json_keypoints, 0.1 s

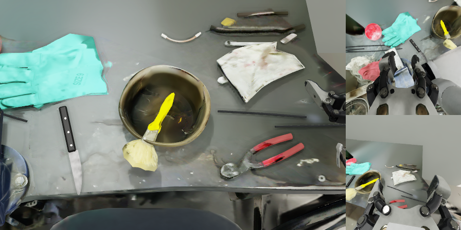R 459 -352 259, 94 24 -25, 25 -97 1, 120. L 407 240 209, 61 -30 -74, -40 -91 4, 40. Camera 147 -7 875, 36 -9 -93, -4 -100 8
{"right": {"points": [346.9, -381.1, 289.3, 441.8, -284.5, 258.4, 477.0, -420.2, 260.2]}, "left": {"points": [334.4, 275.3, 297.1, 395.3, 212.3, 209.8, 419.4, 266.8, 207.6]}}

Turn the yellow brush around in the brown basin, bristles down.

{"left": {"points": [338.5, 262.2, 291.8, 398.0, 199.3, 203.4, 422.0, 253.6, 200.9]}}
